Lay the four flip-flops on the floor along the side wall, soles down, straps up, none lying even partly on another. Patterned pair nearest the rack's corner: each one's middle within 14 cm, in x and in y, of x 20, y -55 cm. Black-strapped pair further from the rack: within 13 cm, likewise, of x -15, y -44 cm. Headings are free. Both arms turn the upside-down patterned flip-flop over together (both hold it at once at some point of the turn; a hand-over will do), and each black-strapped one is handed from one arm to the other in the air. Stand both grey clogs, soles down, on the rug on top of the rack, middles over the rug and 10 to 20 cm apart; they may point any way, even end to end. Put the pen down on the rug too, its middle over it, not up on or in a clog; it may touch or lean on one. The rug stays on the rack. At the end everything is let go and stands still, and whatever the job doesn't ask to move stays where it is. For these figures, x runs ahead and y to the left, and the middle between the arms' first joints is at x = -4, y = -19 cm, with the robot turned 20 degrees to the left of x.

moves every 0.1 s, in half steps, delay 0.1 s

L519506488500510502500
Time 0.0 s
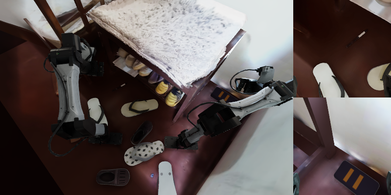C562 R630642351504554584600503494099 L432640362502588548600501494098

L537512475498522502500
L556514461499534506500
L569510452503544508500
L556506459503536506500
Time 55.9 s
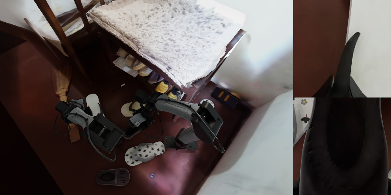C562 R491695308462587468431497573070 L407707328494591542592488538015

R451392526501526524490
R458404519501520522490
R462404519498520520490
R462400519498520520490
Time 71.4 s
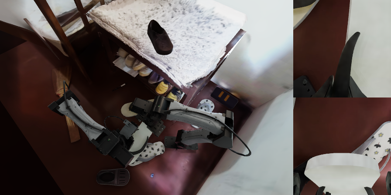C562 R503676300484599499576512436098 L481685290535584541582493444015

R500516500499498494500
R500518500497496494500
R500518498497496494500
R500514498498496496500
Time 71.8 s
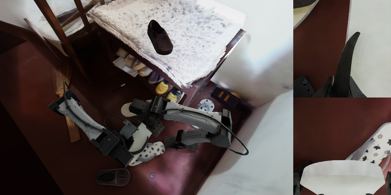C562 R503679300487599497576508436098 L481685290535584541582493444015

R500508500
hold
R500500500500496498460
R500500500500496498460
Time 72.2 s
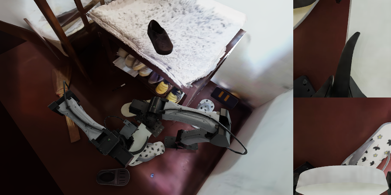C562 R503681299488599496576507436087 L481685290535584541582493444015

R500500500500496500460
R500498502502498500460
R500500502502498500460
R500500502502498500460
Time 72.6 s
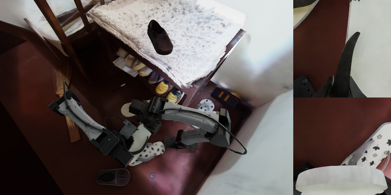C562 R503681299488599496576506436070 L481685290535584541582493444015

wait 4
L500500502502500500531
L500500502502500500532
L500500500502500500524
R498496496
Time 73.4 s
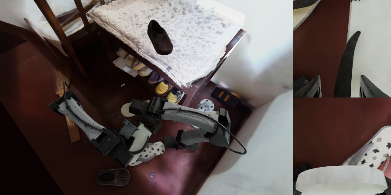C562 R503681300489599497578507437070 L481685290535584542582494444045

R498496496
R498496496
R498496498
R498496498
R498496498 L493482491495504495500
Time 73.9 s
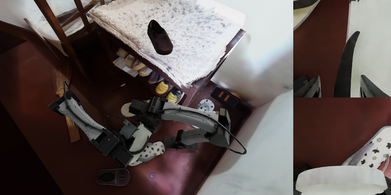C562 R503681300489599497578507438070 L481685290535584542582493444045

R498496498 L486464482491510489500
L480440470483512478500
L480422464476512467500
L489438473479504472500
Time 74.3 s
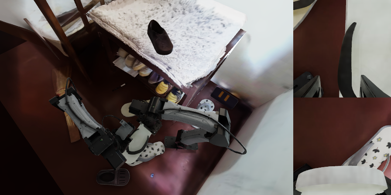C562 R503681300489599497577506437070 L478682288540583538578491438045

L498464502478486470500
L502484530478474468500
L502496552479470472523
L502506568483466476523
